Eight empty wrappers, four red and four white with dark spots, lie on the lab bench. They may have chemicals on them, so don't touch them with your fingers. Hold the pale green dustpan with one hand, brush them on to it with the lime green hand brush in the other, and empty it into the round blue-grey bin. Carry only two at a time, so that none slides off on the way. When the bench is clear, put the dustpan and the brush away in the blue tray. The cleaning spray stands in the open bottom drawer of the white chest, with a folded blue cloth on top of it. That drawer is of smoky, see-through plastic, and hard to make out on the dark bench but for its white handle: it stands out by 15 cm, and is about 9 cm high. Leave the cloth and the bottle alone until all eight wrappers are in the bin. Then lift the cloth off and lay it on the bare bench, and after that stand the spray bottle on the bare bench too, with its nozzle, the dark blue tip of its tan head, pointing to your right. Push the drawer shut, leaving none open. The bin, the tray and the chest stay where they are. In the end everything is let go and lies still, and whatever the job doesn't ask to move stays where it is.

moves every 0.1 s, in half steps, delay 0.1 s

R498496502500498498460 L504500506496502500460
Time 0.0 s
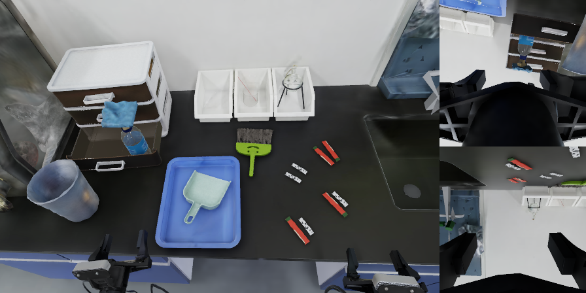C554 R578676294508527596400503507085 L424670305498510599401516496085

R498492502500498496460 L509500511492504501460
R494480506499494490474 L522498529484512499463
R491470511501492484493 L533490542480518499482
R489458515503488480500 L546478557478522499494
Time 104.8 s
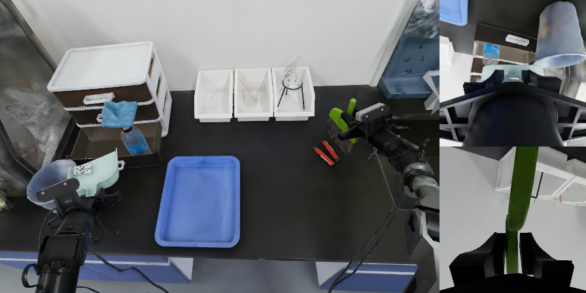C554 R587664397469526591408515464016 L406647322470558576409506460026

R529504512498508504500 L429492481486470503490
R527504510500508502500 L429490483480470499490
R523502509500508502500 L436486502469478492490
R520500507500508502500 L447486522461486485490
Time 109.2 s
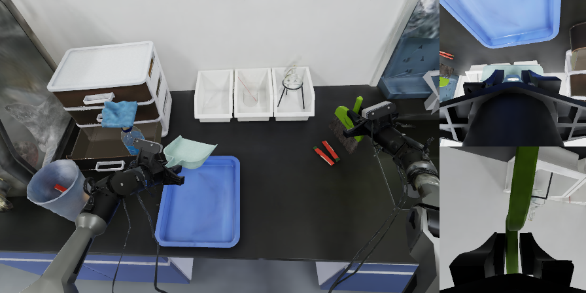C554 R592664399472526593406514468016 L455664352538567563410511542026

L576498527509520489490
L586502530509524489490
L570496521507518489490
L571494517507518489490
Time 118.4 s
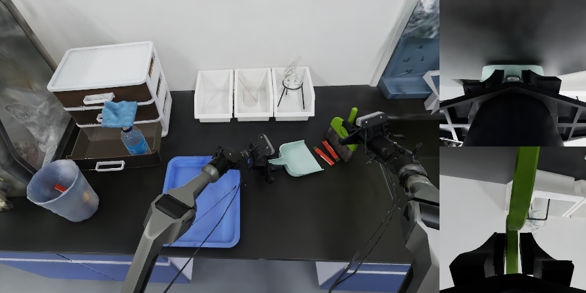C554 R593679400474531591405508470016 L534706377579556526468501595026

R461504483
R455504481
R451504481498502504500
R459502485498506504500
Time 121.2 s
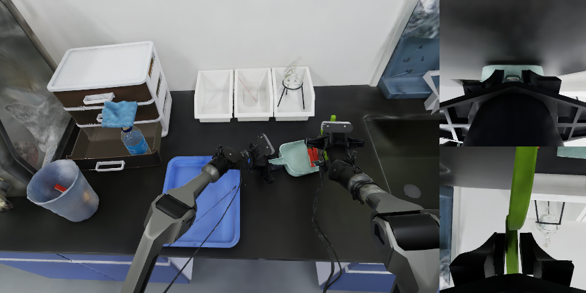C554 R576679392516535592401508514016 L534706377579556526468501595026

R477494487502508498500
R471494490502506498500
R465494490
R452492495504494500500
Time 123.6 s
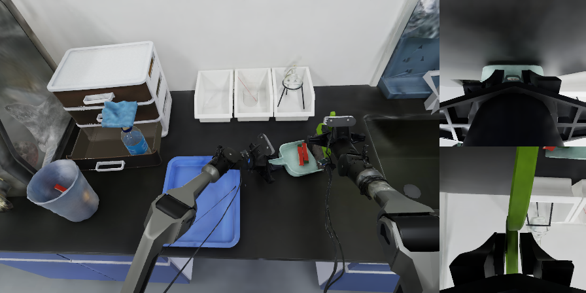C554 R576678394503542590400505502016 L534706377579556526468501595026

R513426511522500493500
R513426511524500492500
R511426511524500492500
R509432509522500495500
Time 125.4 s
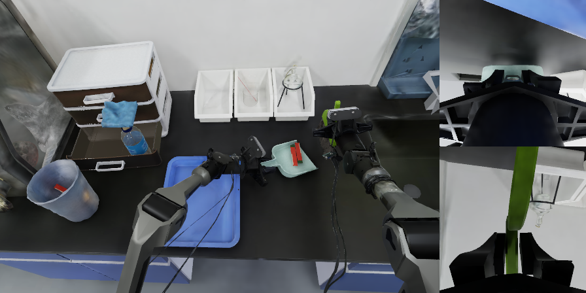C554 R577665395504530595401513500016 L526701373579553530462505592026

R491506485499494488500 L443398482503484488490
R489506485501494488500 L440408476501484490490
R491506489501494490500 L457424483501488492490
R485508487501494488500 L457428481501488492490
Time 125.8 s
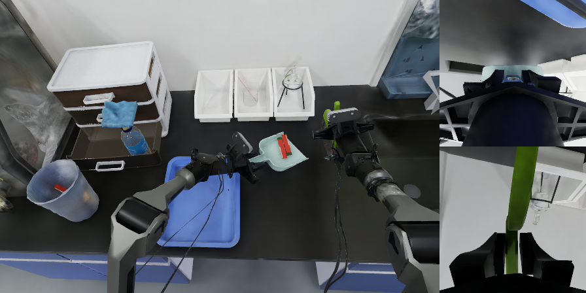C554 R576663393502528596402521497016 L515688370576551540451505587026

R483508485499492488500 L450430475499488492490
R479510481501492486500 L440428470499484492490
R481510485499492490500 L455438479499488492490
R477512485501492490500 L455442479499486492490
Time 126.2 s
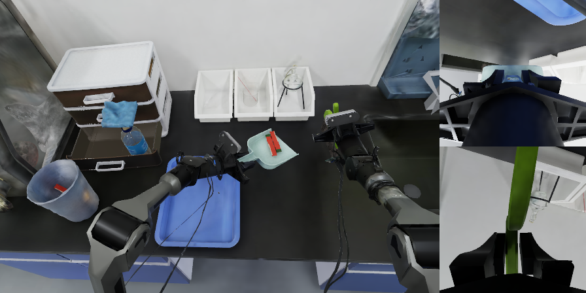C554 R575662391501526597404527494016 L505680366573551546444506582026

R473512484501490488500 L448444473498484494490
R471512480501490486500 L438442468498482494490
R475514484499490488500 L452452477500488494490
R475514482501490488500 L450458477500488496490
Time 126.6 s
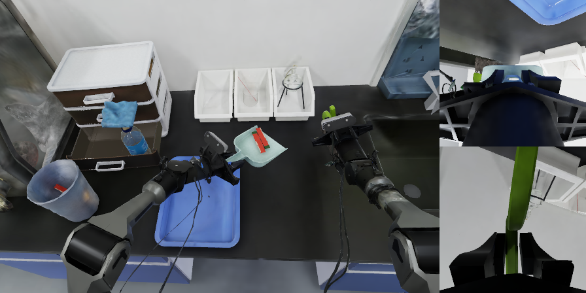C554 R572662389499524597406534490016 L496672361569550553436508576026

R473516480501490488500 L444462474498486498490
R468516476501490486500 L434460468498482498490
R475518482499492488500 L448468477498484498490
R473518482501490488500 L446472477498484498490
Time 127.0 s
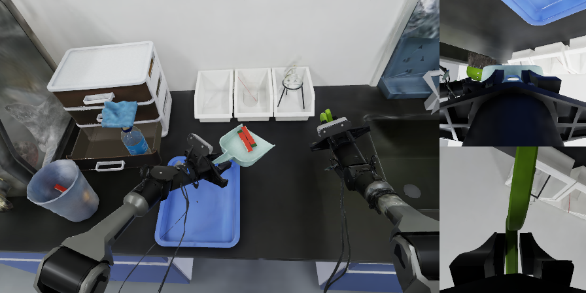C554 R569661386496522598410541487016 L486666356564549559429508570026

R471518480501490488500 L440474476498482500490
R468520476501488486500 L428474471498478500490
R475520480499490488500 L443480482498482500490
R475520482499492490500 L441482482498482500490
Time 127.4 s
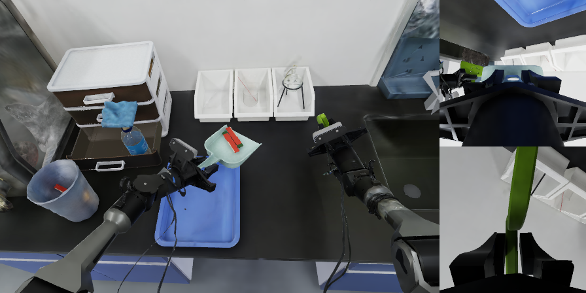C554 R566661383492520598414548483016 L477660350559549564423510563026

R475522482499492490500 L433484480498478502490
R475522480501492488500 L424484477498476502490
R479522483499492492500 L439490486498480500490
R481522485497494492500 L437490486498478500490
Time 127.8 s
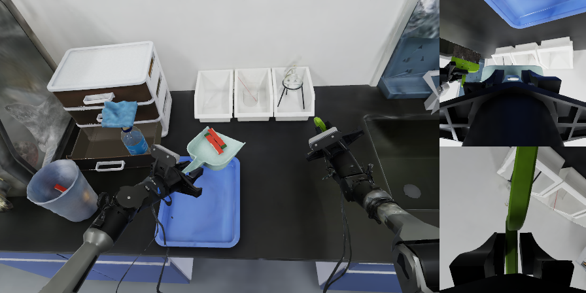C554 R563661381489518598417553481016 L468656345553549569418510556026

R479522487498494494500 L431490483498476502490
R479524485498494494500 L420488479496472502490
R483524489498494494500 L435494490496476502490
R485524489498494494500 L433494492496474502490
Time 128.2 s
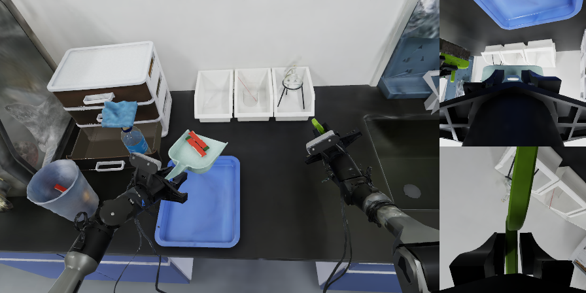C554 R561661379487517598420557480016 L457652338544549575411511545026

R483524487498494494500 L425494491498472504490
R481526487498494494500 L413490488498466502490
R485526489496496496500 L432492498498472502490
R485526489496496496500 L430490501498470502490
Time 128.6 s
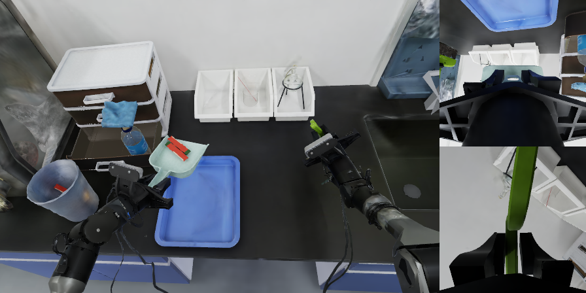C554 R560661377485516598423560479016 L446650333534551579406511533026

R485524487496496496500 L420488501498466504490
R483526487498496494500 L410484500498462504490
R481526487498494494500 L404482502498460504490
R481526485497494492500 L400476505500458506490
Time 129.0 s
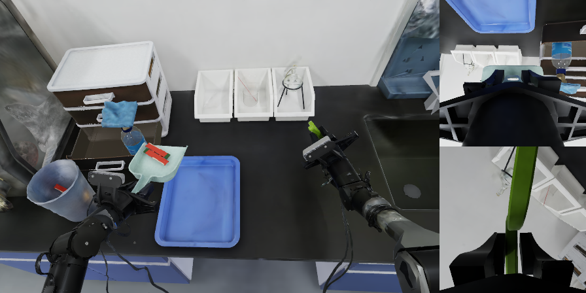C554 R558661376484515598425563478016 L435649328520555581402510517026

R483526487496494494500 L408472510502460506490
R483526487496494494500 L405470514502460506490
R483528485498494494500 L401470515503458508490
R483528487498496494500 L409472516503462508490
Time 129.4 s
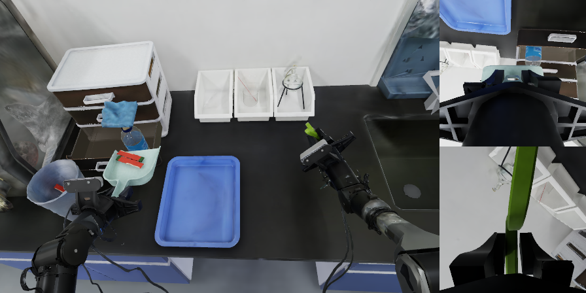C554 R556661374481514597428565477016 L424647325504557582400509499026

R483528487498496494500 L405472514503462508490
R483528487495496492500 L401474513503460508490
R485526487496496494500 L409476514503464508490
R485528487496496494500 L406482506503462508490
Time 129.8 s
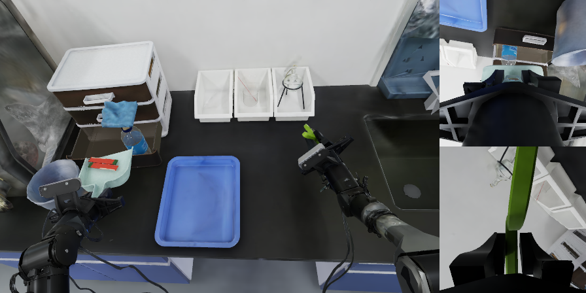C554 R554661372479513597432569476016 L410645321485559579403507476026

R485530485496494494500 L402486498501460510490
R485530487496494496500 L412488502501466510490
R485528487496494494500 L413492492499464510490
R483528485498494494500 L411496484497464510490
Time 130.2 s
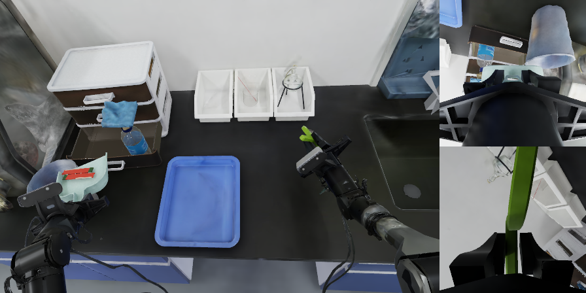C554 R552661371477513597435571475016 L401646317472561574409506460026

R485528487496496494500 L425494491499470508490
R485530487496496494500 L432492498490476505490
R483530485495496492500 L434488506482480499490
R481532483495494492500 L435478524474486494490
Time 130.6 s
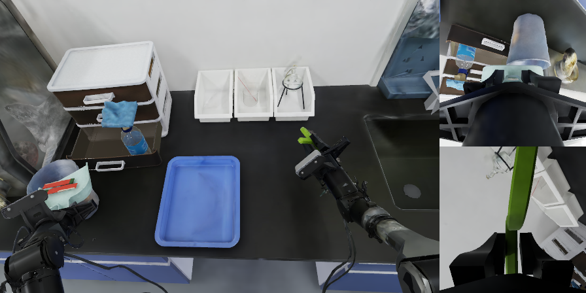C554 R551661369475512596438575475016 L393645311461565565417505445026

R481532483497494492500 L435478542465490488490
R481532483497494492500 L443484550467496486490
R481532483497494492500 L449492547471500488490
R483530483495494492500 L456500539480500493490
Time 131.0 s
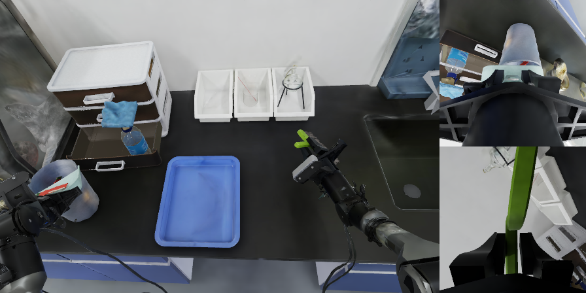C554 R549662367473511596442578475016 L388642314466578552419504441026

R483530483495494492500 L464502532486500499490
R483532483495494492500 L466504528492500503490
R483534483495494490500 L468506526494500504490
R483534483495494490500 L468508524496500506490
